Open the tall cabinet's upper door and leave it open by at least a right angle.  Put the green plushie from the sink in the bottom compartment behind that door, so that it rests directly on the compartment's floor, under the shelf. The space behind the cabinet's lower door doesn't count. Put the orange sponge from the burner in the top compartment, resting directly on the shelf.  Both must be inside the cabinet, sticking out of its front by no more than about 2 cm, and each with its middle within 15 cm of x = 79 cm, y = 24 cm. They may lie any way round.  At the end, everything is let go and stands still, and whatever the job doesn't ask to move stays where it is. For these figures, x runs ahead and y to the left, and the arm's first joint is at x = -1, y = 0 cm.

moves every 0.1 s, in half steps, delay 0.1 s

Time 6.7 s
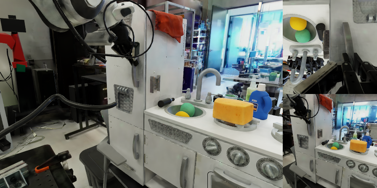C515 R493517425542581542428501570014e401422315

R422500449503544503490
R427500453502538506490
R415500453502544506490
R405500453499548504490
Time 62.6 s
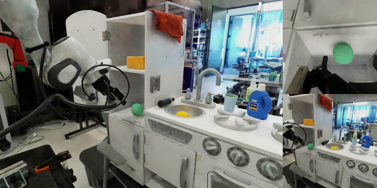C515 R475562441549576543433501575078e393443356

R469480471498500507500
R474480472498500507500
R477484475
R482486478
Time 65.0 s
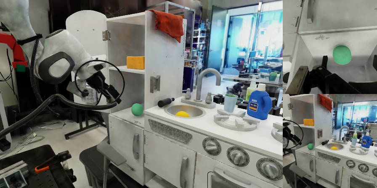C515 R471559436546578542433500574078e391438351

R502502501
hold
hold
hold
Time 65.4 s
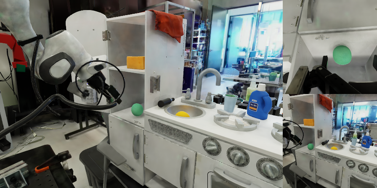C515 R471559437547578542433500574078e391438351

hold
hold
hold
hold
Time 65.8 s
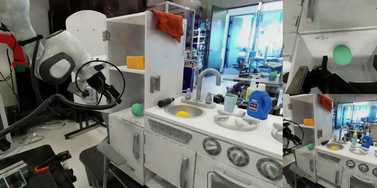C515 R471559437547578542433500574078e391438351

done
